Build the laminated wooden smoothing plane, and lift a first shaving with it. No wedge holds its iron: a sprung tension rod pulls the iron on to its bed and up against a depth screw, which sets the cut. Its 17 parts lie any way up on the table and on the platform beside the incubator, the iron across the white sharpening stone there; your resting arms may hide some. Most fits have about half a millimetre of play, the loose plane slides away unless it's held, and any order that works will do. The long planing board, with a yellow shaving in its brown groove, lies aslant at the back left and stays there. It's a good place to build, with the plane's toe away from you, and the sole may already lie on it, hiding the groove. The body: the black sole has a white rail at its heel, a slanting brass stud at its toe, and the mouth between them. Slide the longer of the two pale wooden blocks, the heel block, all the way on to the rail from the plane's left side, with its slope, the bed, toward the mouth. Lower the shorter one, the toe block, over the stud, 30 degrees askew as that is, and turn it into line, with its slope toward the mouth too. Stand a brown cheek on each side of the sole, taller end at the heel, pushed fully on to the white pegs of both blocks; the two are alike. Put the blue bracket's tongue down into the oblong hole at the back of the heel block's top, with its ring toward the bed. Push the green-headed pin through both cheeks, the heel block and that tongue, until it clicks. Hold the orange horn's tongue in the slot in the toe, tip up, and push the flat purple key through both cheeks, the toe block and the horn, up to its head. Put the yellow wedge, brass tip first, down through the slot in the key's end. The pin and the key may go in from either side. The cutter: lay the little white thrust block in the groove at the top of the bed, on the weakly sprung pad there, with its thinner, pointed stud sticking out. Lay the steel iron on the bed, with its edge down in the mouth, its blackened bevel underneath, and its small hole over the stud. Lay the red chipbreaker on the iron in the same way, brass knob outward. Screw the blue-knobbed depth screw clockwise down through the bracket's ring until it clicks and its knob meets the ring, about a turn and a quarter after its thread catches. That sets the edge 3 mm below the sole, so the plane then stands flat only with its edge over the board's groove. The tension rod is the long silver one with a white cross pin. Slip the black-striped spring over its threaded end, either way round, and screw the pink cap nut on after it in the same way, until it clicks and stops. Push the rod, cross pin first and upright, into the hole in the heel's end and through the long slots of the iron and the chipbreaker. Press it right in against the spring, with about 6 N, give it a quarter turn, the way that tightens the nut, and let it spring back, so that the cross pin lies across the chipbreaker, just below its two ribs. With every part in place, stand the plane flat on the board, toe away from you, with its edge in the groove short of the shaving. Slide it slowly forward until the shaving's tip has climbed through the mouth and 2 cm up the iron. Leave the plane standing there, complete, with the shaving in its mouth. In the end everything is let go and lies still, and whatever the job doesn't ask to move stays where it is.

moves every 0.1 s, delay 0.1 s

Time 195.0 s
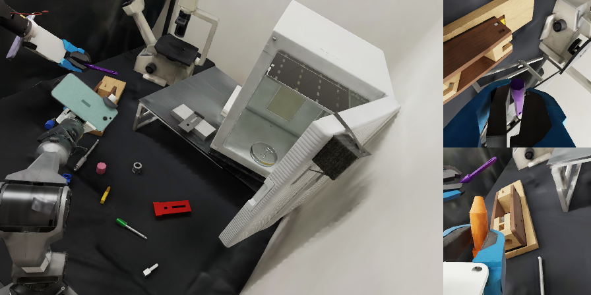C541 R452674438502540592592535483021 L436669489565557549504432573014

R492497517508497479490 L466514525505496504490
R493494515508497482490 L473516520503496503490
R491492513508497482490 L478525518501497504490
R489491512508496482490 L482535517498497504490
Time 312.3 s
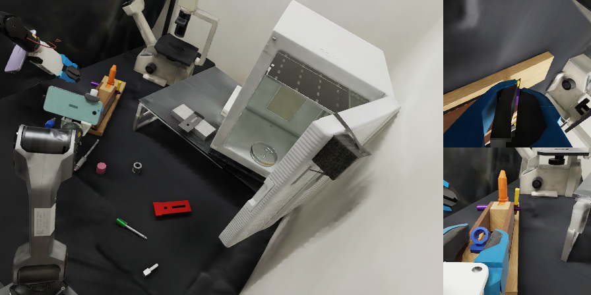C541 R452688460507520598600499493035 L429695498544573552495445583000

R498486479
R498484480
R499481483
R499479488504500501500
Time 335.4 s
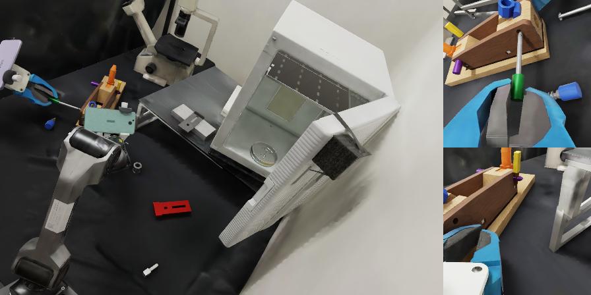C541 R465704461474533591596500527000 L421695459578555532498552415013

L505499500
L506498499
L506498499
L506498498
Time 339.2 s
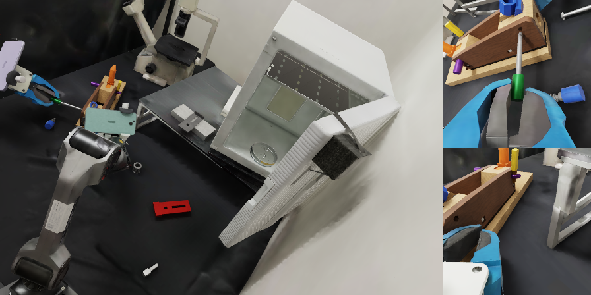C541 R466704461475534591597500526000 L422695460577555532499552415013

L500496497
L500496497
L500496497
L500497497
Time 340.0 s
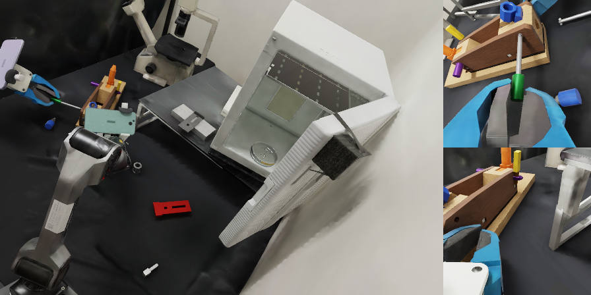C541 R465704460474534591596500527000 L423694459578554531499551414013

R503502501 L501499500
R503501501 L502499500
R503501501
R503501501
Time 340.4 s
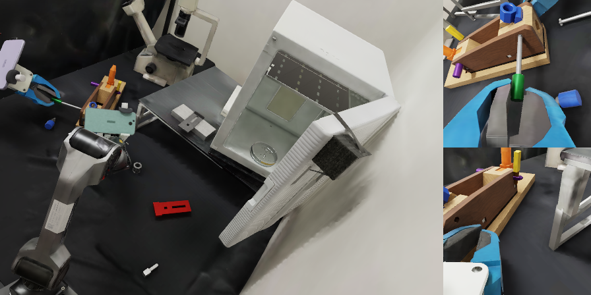C541 R465704460474534591596500527000 L424694459578554531499551414013

R503501501
R503501501
R502501501
R502501500
R502501500
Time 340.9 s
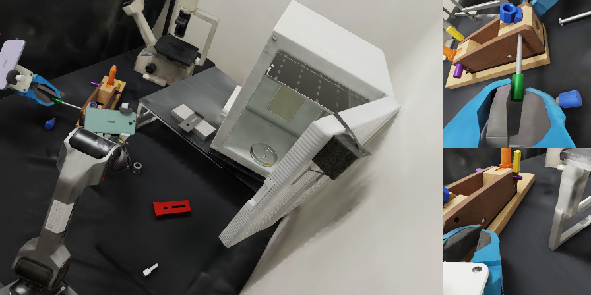C541 R465704460474534591596500527000 L424694459578554532499552415013

R502501500
R502501500
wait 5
L500501501
hold
L502502501
L504502501
L507502501
L509502501
L507502501
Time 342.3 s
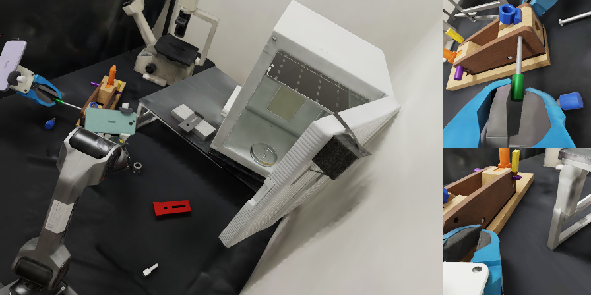C541 R465704461475534591596500527000 L425694458578554532498553415013

L507502501
L508503501
L508503501
L508502501
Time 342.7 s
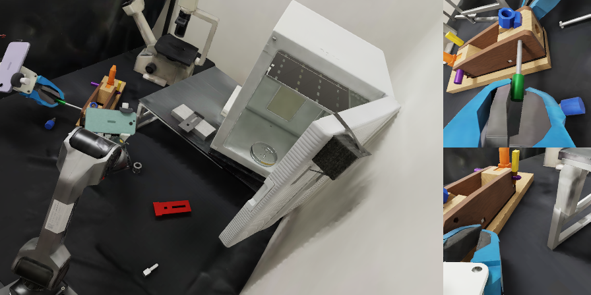C541 R465704461475534591596500527000 L427694458577554532497554416013

L509502501
L508502501
L508502501
L509502501
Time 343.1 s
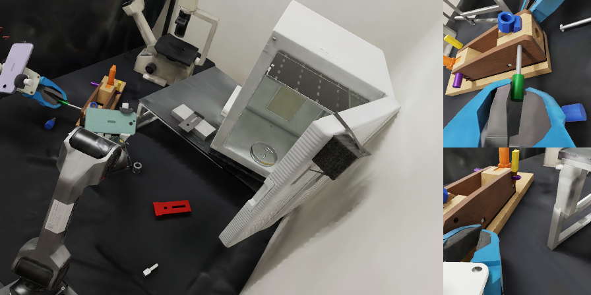C541 R465704461475534591596500527000 L429694458577554532497554416013

L508502501
L509502501
R497500500 L510502501
R497500500 L510503501
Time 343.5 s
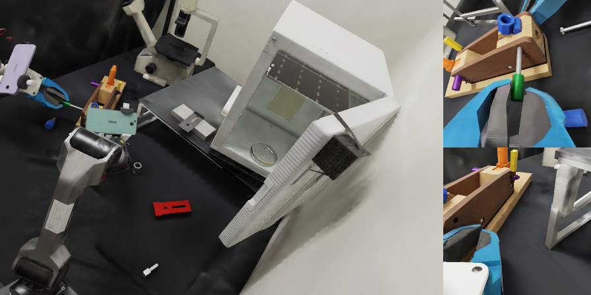C541 R466704461475534591597500526000 L431694458577555532497554416013

R496500500 L510503502
R496500500 L511503502
R496500500 L509502502
R496500500 L509502502
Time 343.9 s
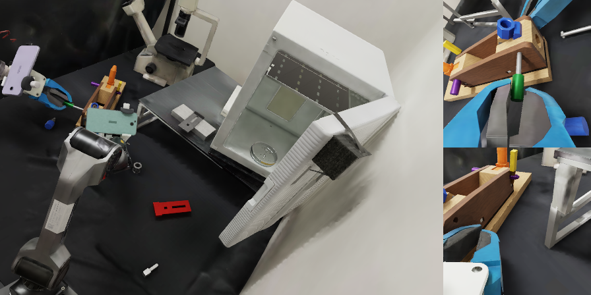C541 R467704461476534591597500526000 L434694458577554532497554416013

R496500500 L510502502
R497500500 L509502502
R496500500 L500500500500500500490
R496499500 L500500500
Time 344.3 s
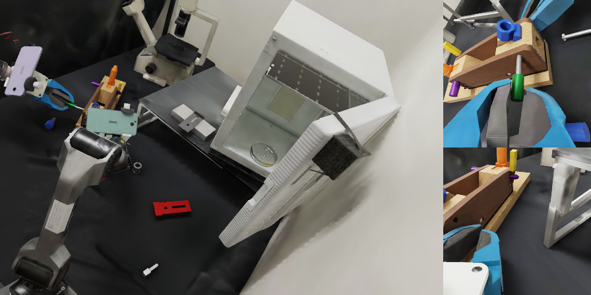C541 R467704461476534591597501525000 L435694458577554533498554416013

R496499500
R496499500
R496499500
R496499500
R495498500 L502501499500499499490
R495498500 L502501499
R495497500 L503501499
R495497500 L505501499500499499490
R495497500 L507501499
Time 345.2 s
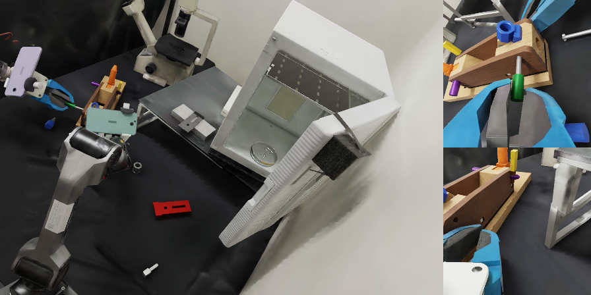C541 R466704461476534591597501526000 L435694458577554533499554416013

R495497500 L508501499
R496497500 L509501499
R495497500 L509501499
R495496500 L510501499
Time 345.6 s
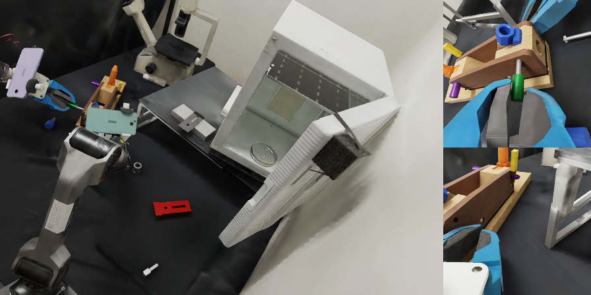C541 R466704461476534591597501525000 L436694458577554534499555416013

R495497500 L511501499
R495497500 L512501499
R495496500 L513501499
R495496500 L513501499497499498490
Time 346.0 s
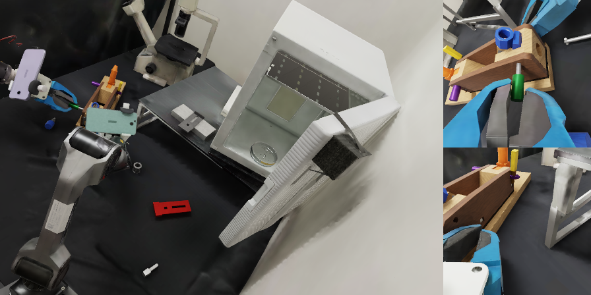C541 R466704461476534591597501525000 L438694458577554535499555417013

R495497499 L513501499497499498490
R495497499 L513500499
R495496500 L513500499
R495497500 L513500499
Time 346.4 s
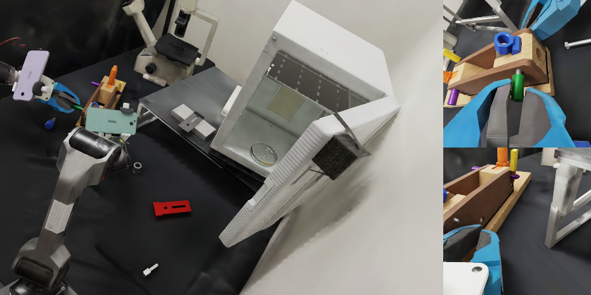C541 R466704461476534591597500525000 L441694457577554535500555416013

R495496500 L513500499
R495496499 L511500499
R495496499 L510500499
R496496500 L508499499
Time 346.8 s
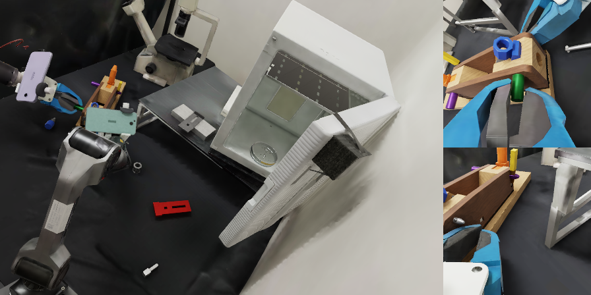C541 R466704461476535591597500525000 L442694457577554535500555416013

R496497500 L508499499
R495497499 L508499499
R495496499 L508499500
R495496499 L507499499
R495497499 L507499499
R495497499 L508499499
R495497499 L507499499
R495496499 L507499499
R494496500 L507499499
R494497499 L506499499
R493496499 L505499499
R493496500 L504499499499499499490
R492497500 L504500499
R494497499 L502500499
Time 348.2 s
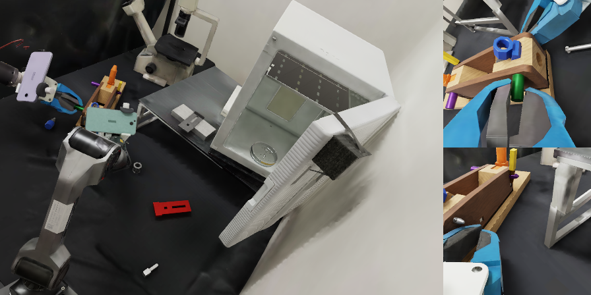C541 R467704461477535591597500525000 L442694457577554535501554416013

R495497499 L501500499
R497498499 L500501499
R499498499 L499501499
R501498499 L498501499
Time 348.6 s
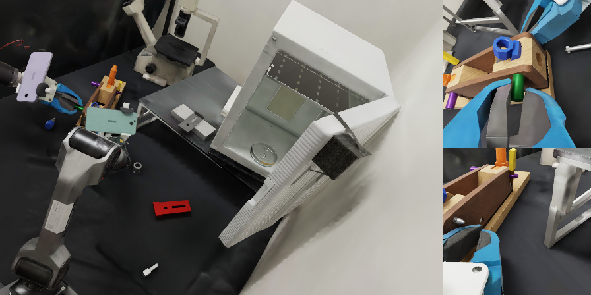C541 R467704461477535591597500525000 L442694457577554536501554416013

R503499499 L497501500
R504499499 L497501500
R506499499 L498500500
R506499499 L498500500499499500518
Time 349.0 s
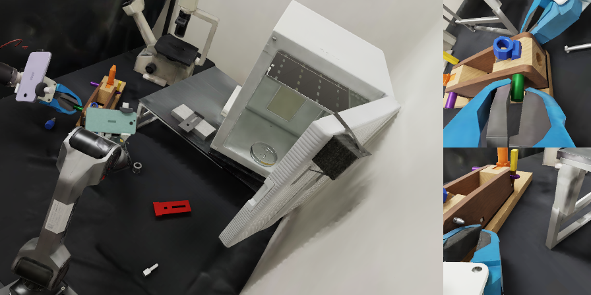C541 R466704461475535591596500527000 L442694457577553535501554416013

R507499500 L499500501499499500518
R507500500 L499500501500499500514
R513501500500503502500 L496503505
R516502501499504502500 L494504507
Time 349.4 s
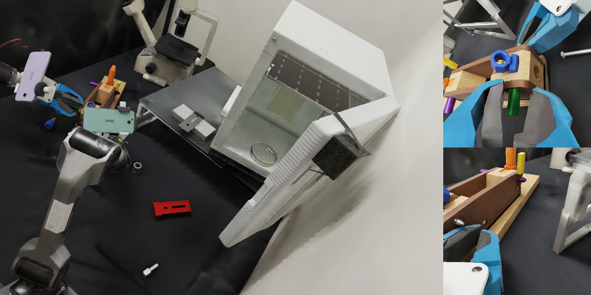C541 R463703460472533590595499530000 L443693455578553534501553415029

R517502501499505501500 L495504507
R517502501499504501500 L495504506
R521500493499504500500 L492499501
R526497486499503500500 L489493495
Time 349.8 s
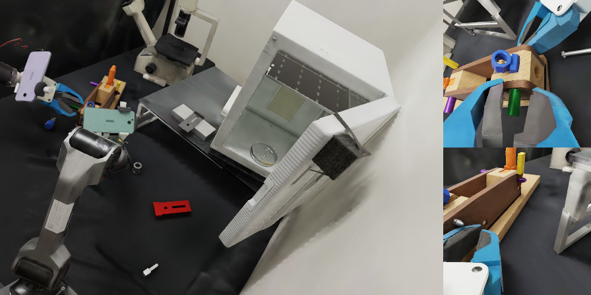C541 R464703460472533590596500529000 L443693455578553534501553415029

R521498487 L491494495
R518491486 L488491490
R516485484 L485488485
R513478487 L485486483
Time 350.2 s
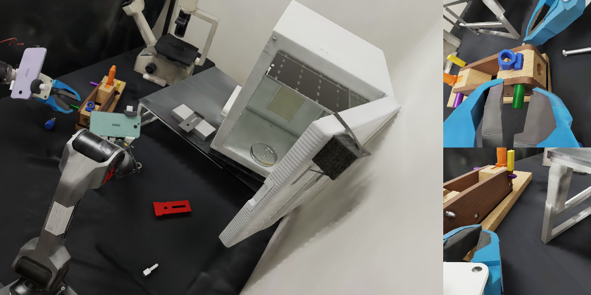C541 R470701456473534590596501528000 L439688454577552537503555416029

R509475492 L486488481
R506483496 L491495487
R507493498 L495499493
R509499499499503499500 L498501498
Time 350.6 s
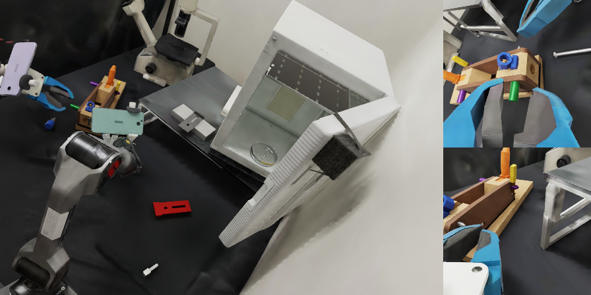C541 R470695454471533590595502530000 L436685449577553535502554416029

R510500500499503499500 L499501499
R510500500499503499500 L499501498
R509499500
R506499500
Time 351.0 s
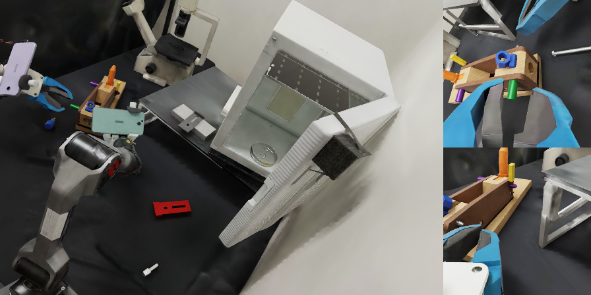C541 R471695454473534590596501528000 L435685449577553535501553415029

R503499501
hold
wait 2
R500500495500502502514 L492488502499500497500
R500501489499503503509 L484477504498500495500
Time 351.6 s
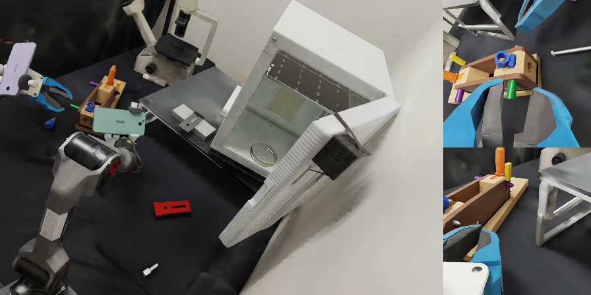C541 R472695454474534591596501527004 L434685449577554535502553415029

R499505479497505506525 L478467503498501495500
R498508471496507508519 L476463500498502494500
R499508471496507508510 L479467497498502495500
R494505474498508509516 L478471493499502496500
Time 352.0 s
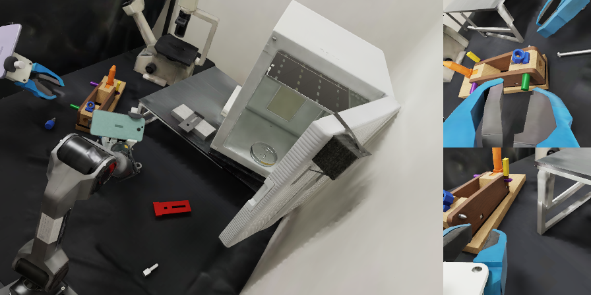C541 R472696446479536591598509519028 L426674451580550534506550414029

R490501477499508509515 L477471491499502497500
R481494488503507507510 L485480492499502498500
R473488499507505505500 L494489494
R470485506509505502500 L500498496
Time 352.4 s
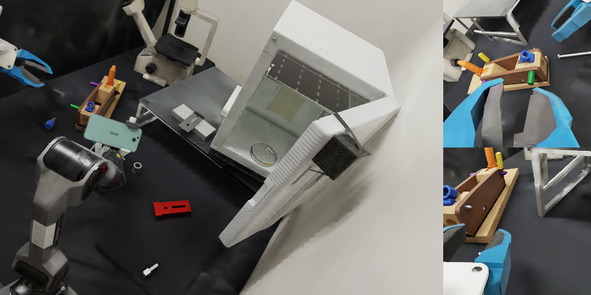C541 R469696441485534593598518509045 L420667450581548533506550413029

R472484509509506500500 L501500498
R477488506507507498500
R480492503506507497500
R483496500505508495500
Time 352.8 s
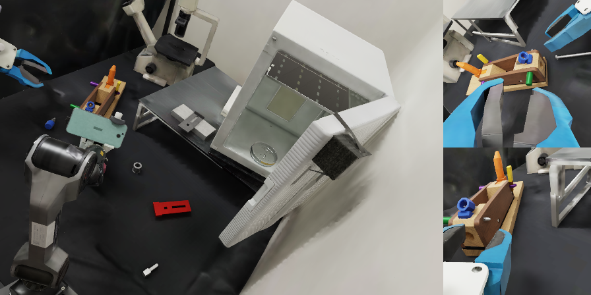C541 R461692444492527596599516503045 L420667449582548532505549413029

R484499499504508494500
R483503499502507493500
R481506500501507491500
R482512500500506491500
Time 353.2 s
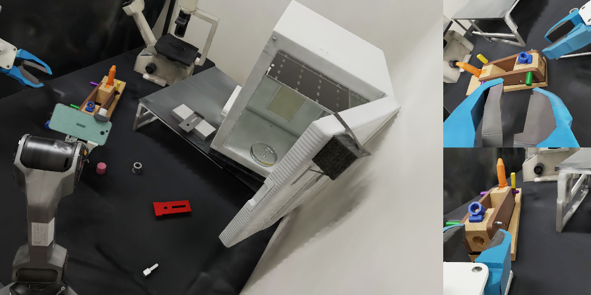C541 R455692444501524597599510496045 L420667449582548532505549413029

R485512502500505492500
R490508502500503494500
R494507504501501496500
R496507505501500496500
